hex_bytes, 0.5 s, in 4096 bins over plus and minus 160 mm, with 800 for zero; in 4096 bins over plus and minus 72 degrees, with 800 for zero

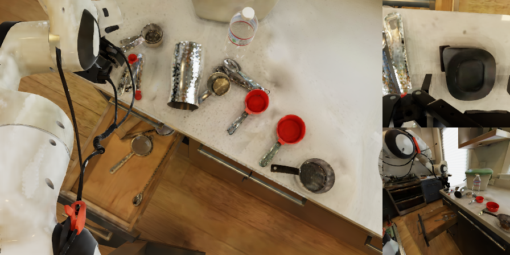R -230 872 362, 1 100 0, -90 1 43, 84. Camera 884, 1 98 19, 100 -1 0

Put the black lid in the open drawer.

7F280580E7FE7FD805017
